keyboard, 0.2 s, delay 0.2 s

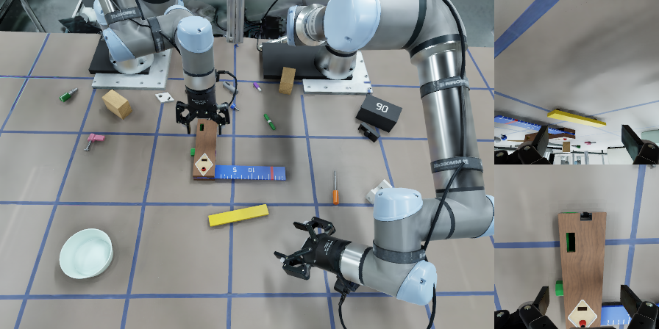R -91 733 536, 1 98 -18, 100 -1 0, 87. L 129 738 223, -63 64 43, -57 0 -82, 87. Camera 803, 4 86 51, 100 -5 0

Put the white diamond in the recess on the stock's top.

-
